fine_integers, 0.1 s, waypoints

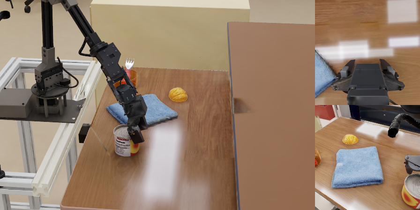R 255 -147 54, 35 -2 -94, -9 -100 -1, 51. Camera 362 -1241 748, -5 87 -49, 100 6 0
25528,-14719,5396,30796,-1353,5617,5100

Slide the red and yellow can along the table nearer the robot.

24350,-14811,5101,30662,-1082,5621,5100
